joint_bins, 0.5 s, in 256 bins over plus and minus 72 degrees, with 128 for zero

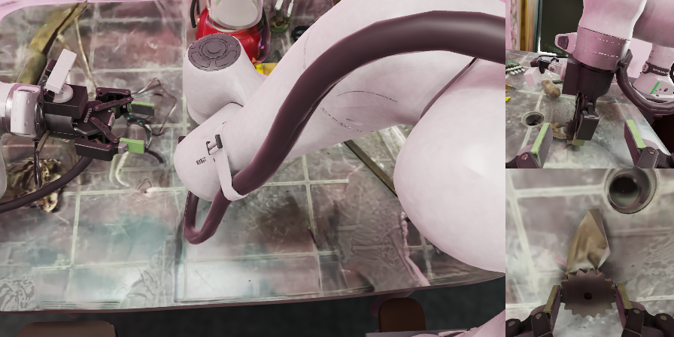R joints 42 21 0 -134 1 155 43, 388 13 25, 0 1 -100, 0 -100 -1, 66. L joints -91 -84 112 -142 2 137 97, 405 129 147, -12 -99 -9, -96 9 28, 85. Camera -7 -4 854, 42 -5 -90, -4 -100 4

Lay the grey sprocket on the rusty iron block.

128 128 128 128 128 128 127 224 124 130 127 131 130 126 129 240
